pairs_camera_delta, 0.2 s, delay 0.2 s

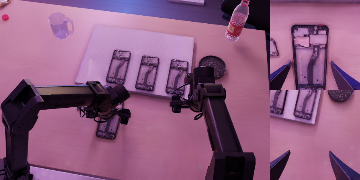R 199 56 1075, -1 15 99, 100 0 1, 86. L -96 104 1181, 6 29 96, 98 16 -11, 87. Camera 1066, 0 -54 -84

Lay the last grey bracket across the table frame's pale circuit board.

R: position x=+0 y=+0 z=+0 grip=+1 | L: position x=-2 y=-9 z=-30 rotation rx=-0.1 ry=-0.4 rz=+0.3 grip=+1
